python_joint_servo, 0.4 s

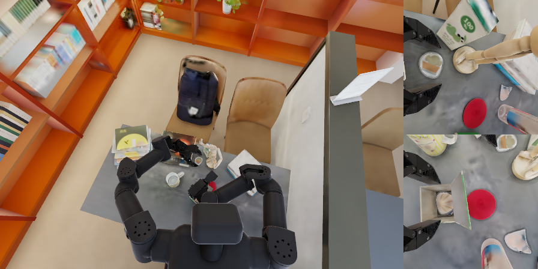R joints -72 -9 109 -126 -162 -72 -75, 220 58 85, 0 1 -100, -65 -76 0, 74. L joints -61 38 -86 -70 22 1 -57, 452 84 28, -14 -61 -78, -98 22 0, 72. Camera 79 45 1292, 41 3 -91, 9 -100 1
right.servo_j([-1.255, -0.157, 1.900, -2.197, -2.831, -1.264, -1.309])
right.gripper.move(0.074)
left.servo_j([-1.059, 0.664, -1.505, -1.226, 0.384, 0.015, -0.988])
left.gripper.move(0.072)

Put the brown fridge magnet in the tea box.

right.servo_j([-1.255, -0.161, 1.904, -2.202, -2.830, -1.265, -1.307])
left.servo_j([-1.046, 0.642, -1.491, -1.151, 0.396, -0.039, -1.007])
left.gripper.move(0.073)
